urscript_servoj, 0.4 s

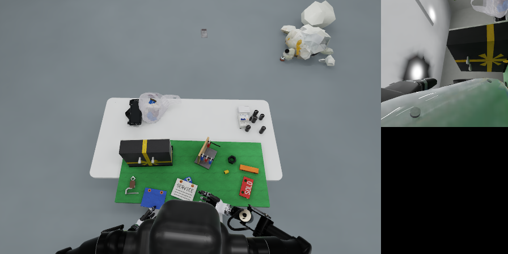R joints 1 -47 33 108 23 7 -11, 251 -71 172, 69 63 36, 14 37 -92, 24, tips -56 114 185, -63 164 203, -63 120 151, -83 124 141, -103 129 132. L joints 17 39 -27 -101 -21 8 -15, 185 175 33, 92 -38 0, 0 0 -100, 7, tips 36 121 187, 38 166 197, 43 126 146, 64 131 139, 85 135 132. Camera 34 -18 1286, 47 1 -88, 4 -100 1
servoj([0.0171, -0.8214, 0.5829, 1.8846, 0.4074, 0.1268, -0.1994]) # right
rq_move(190) # right
set_thumb([-0.056, 0.114, 0.185]) # right
set_index([-0.063, 0.164, 0.203]) # right
set_middle([-0.063, 0.120, 0.151]) # right
set_ring([-0.083, 0.124, 0.141]) # right
set_little([-0.103, 0.129, 0.132]) # right
servoj([0.2963, 0.6732, -0.4650, -1.7658, -0.3642, 0.1462, -0.2634]) # left
rq_move(235) # left
set_thumb([0.036, 0.121, 0.187]) # left
set_index([0.038, 0.166, 0.197]) # left
set_middle([0.043, 0.126, 0.146]) # left
set_ring([0.064, 0.131, 0.139]) # left
set_little([0.085, 0.135, 0.132]) # left

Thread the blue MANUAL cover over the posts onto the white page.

servoj([-0.2026, -0.3971, 0.7415, 1.8352, 0.4351, 0.1436, -0.2102]) # right
rq_move(172) # right
set_thumb([-0.056, 0.115, 0.185]) # right
set_index([-0.063, 0.163, 0.203]) # right
rq_move(255) # left
set_thumb([0.036, 0.120, 0.187]) # left
set_index([0.038, 0.167, 0.197]) # left
